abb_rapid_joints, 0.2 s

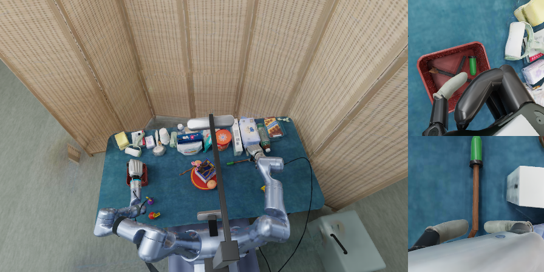R joints 79 -82 -38 -73 -30 41 19, 505 -291 60, -7 35 -94, 100 6 -5, 19, tips -8 94 115, -23 118 144, -32 80 99, -43 85 79, -59 88 69. L joints -27 -80 -14 -82 -123 -69 -107, 467 438 121, 36 27 -89, 93 -22 31, 26, tips 13 93 119, 34 123 143, 27 81 76, 46 85 70, 60 86 57. Camera -117 35 1324, 54 -3 -84, -8 -100 -2
T_ROB_R: MoveAbsJ [78.7,-81.6,-37.7,-72.9,-30.3,41.2,18.9], vmax, fine, tool0;
T_ROB_R: g_MoveTo 19.1;
T_ROB_R: Set_thumb [-7.8,94.4,114.7];
T_ROB_R: Set_index [-22.8,118.5,143.7];
T_ROB_R: Set_middle [-31.8,79.7,99.4];
T_ROB_R: Set_ring [-43.0,84.8,78.6];
T_ROB_R: Set_little [-59.3,87.9,68.5];
T_ROB_L: MoveAbsJ [-27.3,-80.1,-13.8,-82.0,-123.4,-69.0,-107.1], vmax, fine, tool0;
T_ROB_L: g_MoveTo 26.4;
T_ROB_L: Set_thumb [13.5,93.4,119.1];
T_ROB_L: Set_index [34.0,123.0,143.1];
T_ROB_L: Set_middle [27.2,81.0,75.8];
T_ROB_L: Set_ring [45.7,85.3,70.0];
T_ROB_L: Set_little [60.3,85.8,57.4];

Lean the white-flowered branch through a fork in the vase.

T_ROB_R: MoveAbsJ [76.6,-85.1,-37.4,-69.2,-29.4,41.3,18.4], vmax, fine, tool0;
T_ROB_R: g_MoveTo 26.3;
T_ROB_R: Set_thumb [-7.7,94.6,114.3];
T_ROB_R: Set_index [-22.8,117.9,143.5];
T_ROB_R: Set_little [-59.4,87.9,68.6];
T_ROB_L: g_MoveTo 32.3;
T_ROB_L: Set_thumb [13.3,93.8,118.5];
T_ROB_L: Set_index [34.0,122.2,142.9];
T_ROB_L: Set_little [60.3,85.7,57.4];
